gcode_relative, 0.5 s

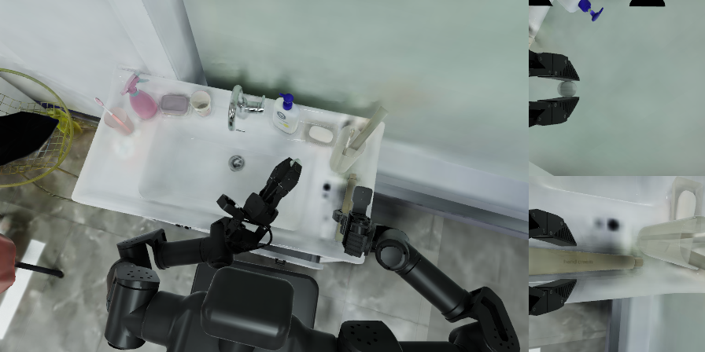R 364 -260 53, 37 -5 -93, 0 -100 5, 54. L 417 -40 302, 86 -42 28, -49 -56 67, 26. Camera 149 -21 1158, 25 6 -97, 21 -98 0

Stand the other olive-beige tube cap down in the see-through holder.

T1 G91 G1 X1.1 Y0.4 Z-6.7 A0.2 B0.3 C-0.1 S55.4
T2 G91 G1 X0.2 Y0.5 Z0.7 A-0.5 B0.0 C0.2 S0.0
